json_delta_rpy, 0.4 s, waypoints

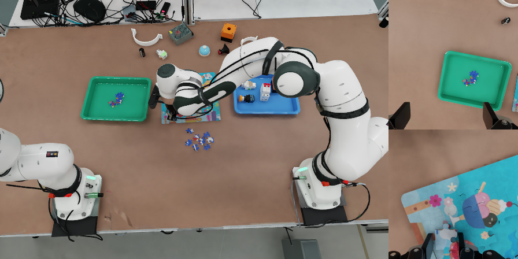R 325 95 17, -1 -1 -100, 96 -29 -1, 35. L 530 491 506, 0 4 -100, 10 -99 -4, 90. Camera -233 9 1076, 41 0 -91, -4 -100 -1

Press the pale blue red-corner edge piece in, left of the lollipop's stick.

{"right": {"position": {"x": 1.1, "y": 2.0, "z": -1.0}, "rotation": {"roll": 0.5, "pitch": -0.3, "yaw": 0.0}}}
